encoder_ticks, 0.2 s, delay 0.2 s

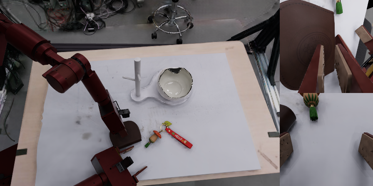R joints 137 -86 -124 -81 -23 43 42, 431 -155 16, 81 8 -58, 10 -100 0, 74. L joints 7 100 -16 -56 -57 50 -53, 430 -58 59, 10 -58 -81, -11 -82 57, 10. Camera 398 -234 736, 21 37 -90, 88 -48 1
3612,1064,632,1129,1785,2541,2528,74,2126,3191,1871,1414,1398,2618,1443,10

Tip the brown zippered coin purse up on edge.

3613,1062,631,1130,1785,2540,2529,74,2126,3169,1868,1396,1396,2628,1448,10
